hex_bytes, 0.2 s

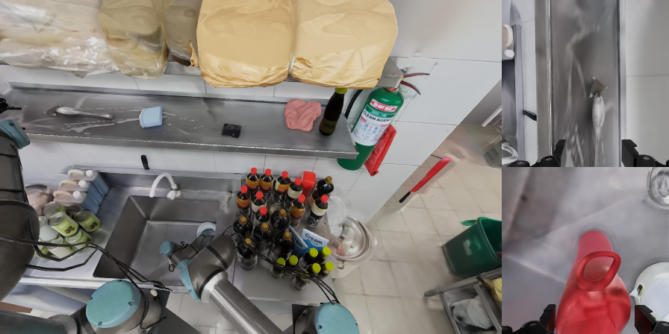R -293 1463 495, 34 93 16, -42 0 91, 80. L -738 483 599, 6 57 82, 4 -82 57, 59. Camera 1669, 2 76 65, 100 -3 0

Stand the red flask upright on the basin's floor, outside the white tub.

7F67FF80280080080000080080080080080080051E
